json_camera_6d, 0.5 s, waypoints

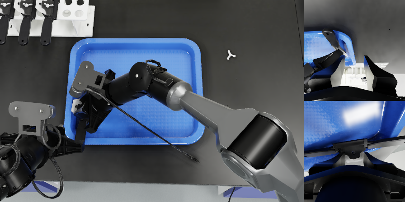R -164 15 850, -71 26 65, -21 81 -55, 36. L -220 62 781, 6 -30 95, -100 -8 3, 38. Camera 846, 0 -35 -94
{"right": {"position": [-0.164, 0.015, 0.850], "rotation": [0.670, 0.531, 0.518, -0.210, 0.805, -0.554], "gripper": 0.036}, "left": {"position": [-0.220, 0.062, 0.781], "rotation": [-0.065, 0.951, 0.302, -0.996, -0.079, 0.034], "gripper": 0.038}}

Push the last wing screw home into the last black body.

{"right": {"position": [-0.140, 0.001, 0.836], "rotation": [0.663, 0.555, 0.503, -0.284, 0.807, -0.517], "gripper": 0.035}, "left": {"position": [-0.205, 0.060, 0.787], "rotation": [-0.063, 0.952, 0.301, -0.997, -0.076, 0.030], "gripper": 0.039}}
